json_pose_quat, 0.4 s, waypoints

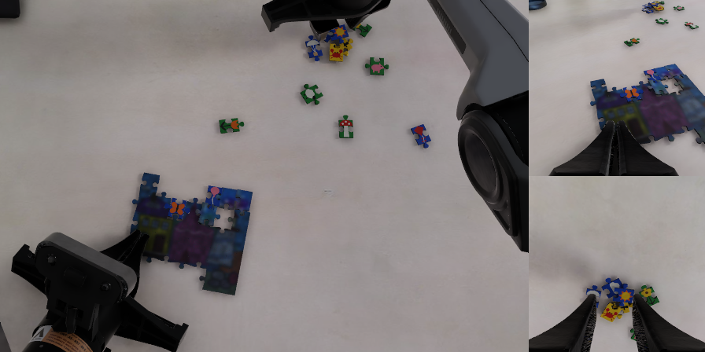R 444 -127 34, 3 2 -100, 42 -91 0, 29. L 214 64 12, 78 -38 -50, -44 -90 -1, 1. Camera 19 -10 831, 31 -6 -95, -1 -100 6
{"right": {"position": [0.444, -0.127, 0.034], "rotation": [0.006, -0.977, -0.214, -0.017], "gripper": 0.029}, "left": {"position": [0.214, 0.064, 0.012], "rotation": [0.110, 0.844, -0.199, 0.486], "gripper": 0.001}}

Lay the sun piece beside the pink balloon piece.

{"right": {"position": [0.445, -0.132, 0.023], "rotation": [0.005, -0.988, -0.155, -0.006], "gripper": 0.030}, "left": {"position": [0.213, 0.065, 0.010], "rotation": [0.109, 0.846, -0.202, 0.481]}}
